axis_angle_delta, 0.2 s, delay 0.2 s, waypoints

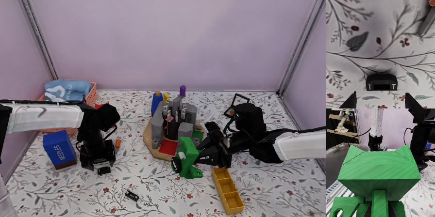R 196 -62 185, -30 94 -13, 95 30 -1, 14. L 264 234 41, 2 -1 -100, 25 -97 2, 62. Camera -171 12 679, 76 2 -65, 2 -100 0

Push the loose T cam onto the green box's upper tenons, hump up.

right position: -0.1 0.1 -0.1; rotation: -0.47 -0.06 0.88 0.6; gripper: 0.0
left position: -0.2 -0.1 -2.7; rotation: 0.57 0.82 0.04 1.4; gripper: 6.2
